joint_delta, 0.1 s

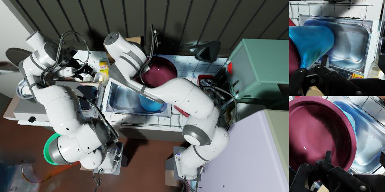R joints 28 10 30 -73 -21 75 20, 389 104 509, 15 -23 -96, -53 80 -28, 89. L joints 38 -22 -6 -111 -23 77 27, 376 407 485, 1 -41 -91, -3 91 -41, 89. Camera -109 25 1225, 46 3 -89, 7 -100 0

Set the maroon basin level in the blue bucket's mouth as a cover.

R507511503532492481486500
